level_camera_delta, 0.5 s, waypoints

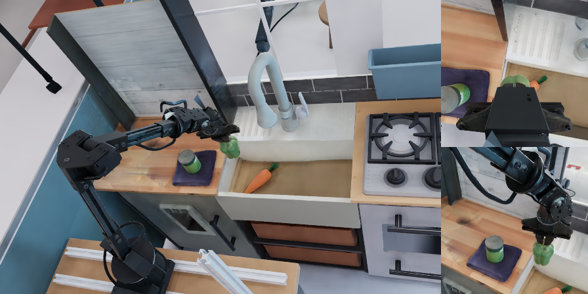R -253 756 607, 2 93 35, 100 -1 -4, 3. Camera 988, -26 77 59, 95 33 0

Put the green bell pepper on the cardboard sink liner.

R565592442498507502497
